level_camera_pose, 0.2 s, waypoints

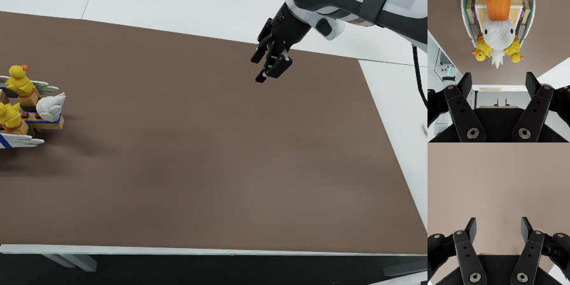R 186 463 513, -25 97 -3, 9 0 -100, 64. L -532 423 417, 71 70 8, -10 -1 100, 77. Camera 714, 14 84 53, 99 -16 0
R547616378475597497509500400064 L367606354571570508490499600077

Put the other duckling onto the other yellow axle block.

R547616378475597497509499400064 L366606355571570507491499600077
